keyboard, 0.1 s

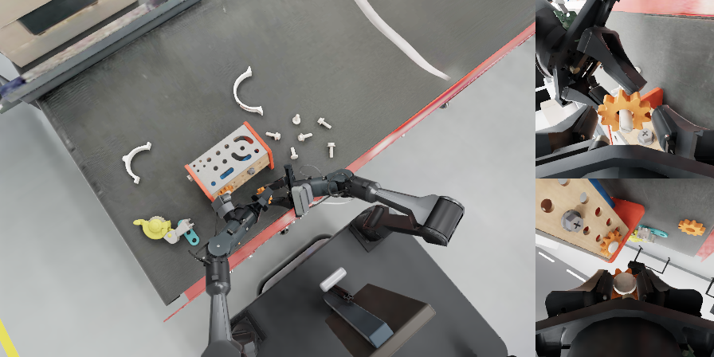R 13 863 158, -94 32 -9, 23 43 -87, 25. L -13 848 145, 49 50 71, -47 84 -27, 55. Camera 1021, 1 97 23, 100 -1 0

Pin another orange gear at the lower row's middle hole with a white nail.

R> x25 L> x41
